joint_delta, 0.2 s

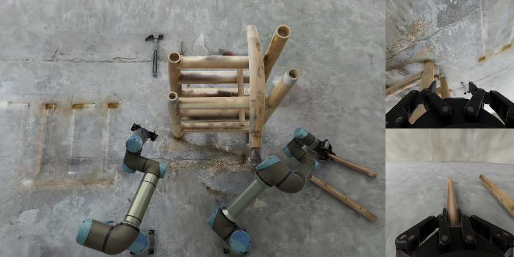R joints 45 -28 73 -168 -145 232, 516 -916 22, -36 -79 -49, -91 41 1, 33. L joints 72 -92 109 -141 -86 12, 607 238 307, 53 -8 -84, 41 89 17, 88. Camera 2 3 2158, 31 -1 -95, 0 -100 1

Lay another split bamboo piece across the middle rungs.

R499456534493503476467 L500500500500500500499
